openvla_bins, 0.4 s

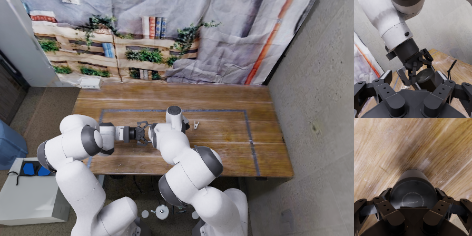R -18 140 1296, -1 55 84, 63 65 -42, 83. L -137 92 1220, 100 1 2, -1 100 0, 85. Camera 1239, 1 -55 -84

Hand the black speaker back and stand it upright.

128 129 128 128 128 128 255 128 128 128 128 128 128 255
